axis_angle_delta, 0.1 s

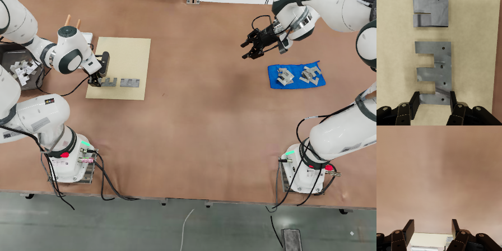R 477 -249 163, -1 64 -77, -100 -5 -3, 63. L 365 476 19, 0 -1 -100, -100 -1 0, 51. Camera -285 1 1067, 37 0 -93, 4 -100 2

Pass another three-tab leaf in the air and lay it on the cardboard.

right position: 0.3 -0.5 0.7; rotation: -0.69 -0.22 0.69 1.1; gripper: 6.3
left position: 0.9 -0.2 -0.1; rotation: 0.23 -0.81 -0.55 0.7; gripper: 3.2
